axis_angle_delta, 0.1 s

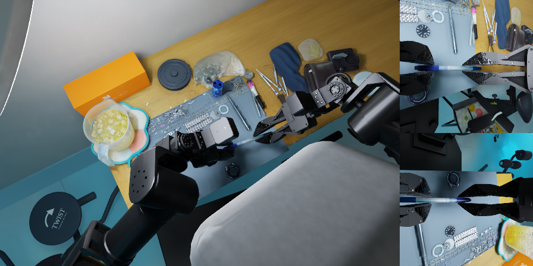R 292 -164 72, 0 65 -76, 100 1 0, 10. L 292 -80 69, 0 -65 -76, -100 0 0, 11. Camera 159 60 808, 26 -9 -96, -33 -94 0

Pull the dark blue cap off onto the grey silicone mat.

right position: 0.1 -0.1 0.0; rotation: -0.77 -0.47 -0.42 0.2; gripper: 0.0
left position: 0.1 2.4 -0.1; rotation: 0.63 0.22 0.74 0.2; gripper: 0.0
